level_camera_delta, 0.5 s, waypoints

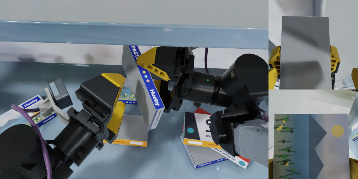R 11 352 380, -98 -14 14, -10 97 24, 84. L -28 351 329, 60 -22 77, 2 -96 -28, 92. Camera 558, 0 72 70, 100 0 0

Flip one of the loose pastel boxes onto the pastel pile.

R422553573558486471459 L394491557480506486501
